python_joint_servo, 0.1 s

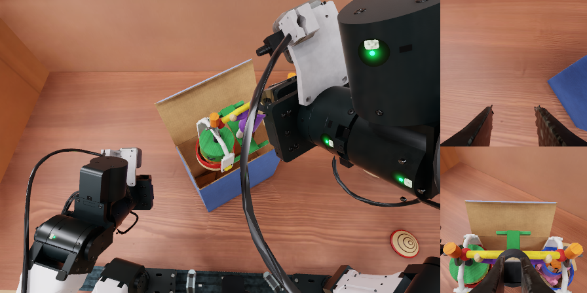R joints 46 91 143 -87 11 8, 245 -41 503, 70 43 -57, 53 -85 1, 14. L joints -13 44 45 -51 -9 -11, 226 225 208, 64 1 -77, 2 -100 0, 35. Camera 49 6 752, 44 5 -90, 3 -100 -4
right.servo_j([0.811, 1.583, 2.488, -1.525, 0.190, 0.138])
right.gripper.move(0.014)
left.servo_j([-0.235, 0.775, 0.781, -0.898, -0.150, -0.185])
left.gripper.move(0.035)

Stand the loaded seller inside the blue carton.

right.servo_j([0.810, 1.643, 2.476, -1.521, 0.178, 0.152])
right.gripper.move(0.000)
left.gripper.move(0.036)
